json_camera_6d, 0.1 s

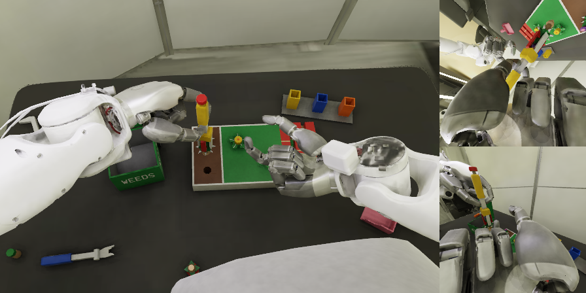R 71 -27 608, -76 -64 2, 59 -71 -38, 40, tips -52 -66 199, -49 -114 199, -28 -73 100, -8 -77 94, 10 -85 84. L -30 -38 602, 68 39 62, 12 -90 42, 11, tips -44 83 190, -45 102 189, -28 77 99, -7 79 94, 11 86 83. Camera 766, 0 -45 -89
{"right": {"position": [0.071, -0.027, 0.608], "rotation": [-0.260, 0.284, -0.923, 0.590, -0.710, -0.384], "gripper": 0.040, "thumb": [-0.052, -0.066, 0.199], "index": [-0.049, -0.114, 0.199], "middle": [-0.028, -0.073, 0.100], "ring": [-0.008, -0.077, 0.094], "little": [0.010, -0.085, 0.084]}, "left": {"position": [-0.030, -0.038, 0.602], "rotation": [-0.718, 0.213, 0.662, 0.123, -0.898, 0.423], "gripper": 0.011, "thumb": [-0.044, 0.083, 0.190], "index": [-0.045, 0.102, 0.189], "middle": [-0.028, 0.077, 0.099], "ring": [-0.007, 0.079, 0.094], "little": [0.011, 0.086, 0.083]}}

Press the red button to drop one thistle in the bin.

{"right": {"position": [0.071, -0.027, 0.608], "rotation": [-0.260, 0.284, -0.923, 0.590, -0.710, -0.385], "gripper": 0.043, "thumb": [-0.052, -0.066, 0.199], "index": [-0.048, -0.113, 0.199], "middle": [-0.028, -0.073, 0.100], "ring": [-0.008, -0.077, 0.094], "little": [0.010, -0.085, 0.084]}, "left": {"position": [-0.043, -0.041, 0.606], "rotation": [-0.727, 0.204, 0.655, 0.116, -0.904, 0.411], "gripper": 0.000, "thumb": [-0.044, 0.083, 0.190], "index": [-0.045, 0.102, 0.189], "middle": [-0.028, 0.077, 0.099], "ring": [-0.007, 0.079, 0.094], "little": [0.011, 0.086, 0.083]}}
